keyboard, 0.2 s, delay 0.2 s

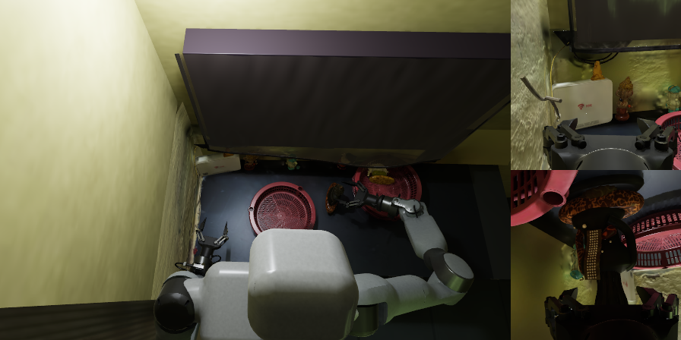R 352 1356 423, -80 42 43, -47 1 -88, 89. L -178 1335 286, 19 26 95, 98 1 -19, 89. Camera 1540, -1 93 36, 100 1 0

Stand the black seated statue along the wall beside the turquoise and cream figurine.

-
